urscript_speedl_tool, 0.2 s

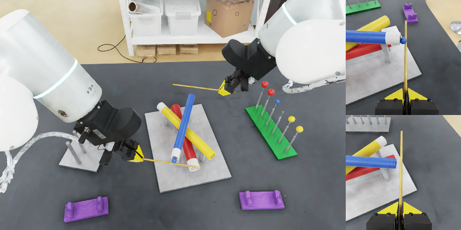R 141 478 508, -50 86 9, 18 0 98, 3. L -92 506 307, 50 86 -9, -18 0 -98, 4. Camera 592, -1 75 66, 100 1 0

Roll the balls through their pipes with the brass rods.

speedl(in_tool([-0.022, 0.002, 0.042, 0.00, 0.00, 0.00]), a=5) # right
rq_move(255) # right
speedl(in_tool([0.000, 0.000, 0.000, 0.00, 0.00, 0.00]), a=5) # left
rq_move(255) # left
